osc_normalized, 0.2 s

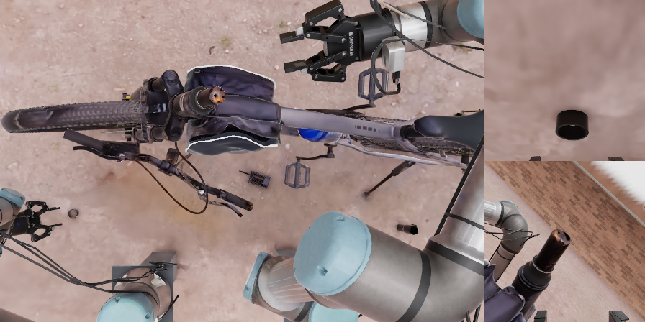R 516 -94 920, -15 97 -17, 70 22 68, 49. L 186 596 82, 11 -70 -71, 99 16 0, 53. Camera 299 21 1610, 5 -5 -100, -1 -100 5

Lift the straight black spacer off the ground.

[0.000, 0.000, 0.000, 0.000, 0.000, 0.000, -0.12, 0.012, -0.079, -0.116, 0.031, -0.034, -0.076, -0.20]
